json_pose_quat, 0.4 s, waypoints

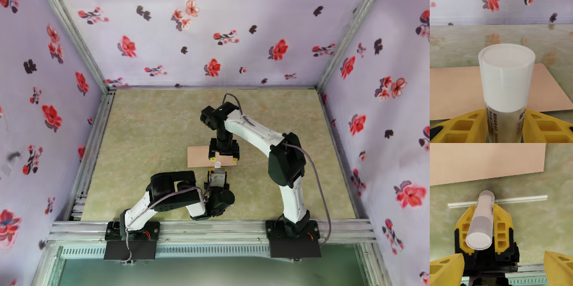R 248 -45 131, -17 -1 -98, -5 -100 2, 63. L 239 -21 42, 99 -6 -15, -6 -100 1, 25. Camera -175 -1 960, 51 -1 -86, -1 -100 0
{"right": {"position": [0.248, -0.045, 0.131], "rotation": [0.008, 0.996, -0.025, -0.088], "gripper": 0.063}, "left": {"position": [0.239, -0.021, 0.042], "rotation": [0.022, 0.756, -0.020, 0.653], "gripper": 0.025}}

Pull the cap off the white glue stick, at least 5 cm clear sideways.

{"right": {"position": [0.254, -0.023, 0.128], "rotation": [0.003, 0.995, -0.030, -0.091], "gripper": 0.064}, "left": {"position": [0.240, -0.022, 0.037], "rotation": [0.016, 0.755, -0.027, 0.655], "gripper": 0.000}}
